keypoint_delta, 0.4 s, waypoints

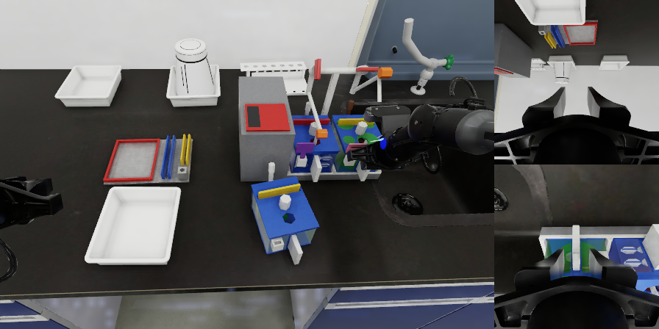R 303 497 440, -2 91 41, -100 -1 -4, 30. L -296 334 244, 5 54 84, -100 3 4, 30. Camera 604, 2 75 66, 100 -3 0

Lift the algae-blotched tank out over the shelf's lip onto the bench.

R498526515495498503504498503 L500500500496500500504500500
